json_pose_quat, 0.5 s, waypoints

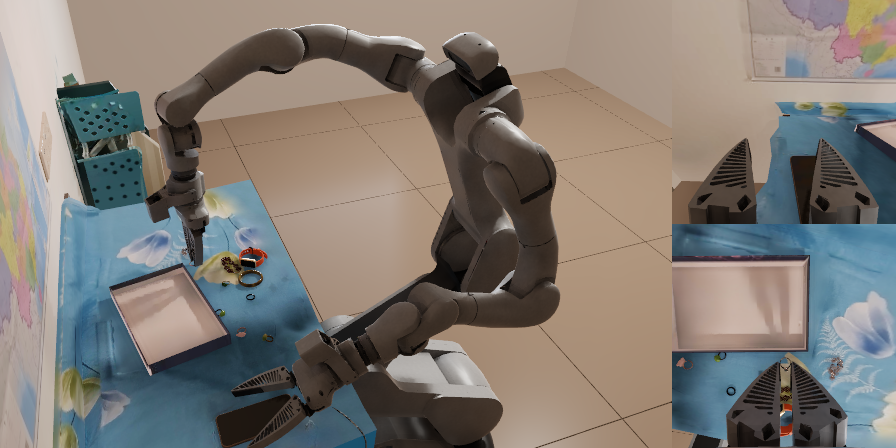R 429 -210 67, 0 0 -100, 21 -98 0, 18. L 424 336 96, 93 0 -38, 0 -100 0, 119. Base. Camera 525 1131 1060, -27 -78 -56, -94 33 0
{"right": {"position": [0.429, -0.210, 0.067], "rotation": [0.001, 0.995, 0.103, 0.002], "gripper": 0.018}, "left": {"position": [0.424, 0.336, 0.096], "rotation": [0.002, -0.830, -0.002, -0.558], "gripper": 0.119}, "base": [0.000, 0.000, 0.000]}

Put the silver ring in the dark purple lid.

{"right": {"position": [0.520, -0.169, 0.063], "rotation": [-0.001, 0.987, 0.104, 0.121], "gripper": 0.015}, "left": {"rotation": [0.002, -0.830, -0.002, -0.557]}}
